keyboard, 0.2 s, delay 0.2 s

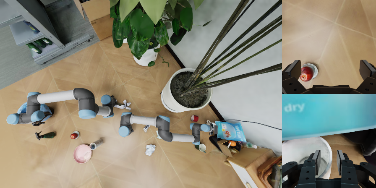R 856 1347 -122, 71 70 -12, -17 0 -98, 26. L -898 1072 1, 0 100 1, 59 -1 81, 85. Camera 1437, 0 97 22, 100 0 0

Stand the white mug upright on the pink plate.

R> f1 x26
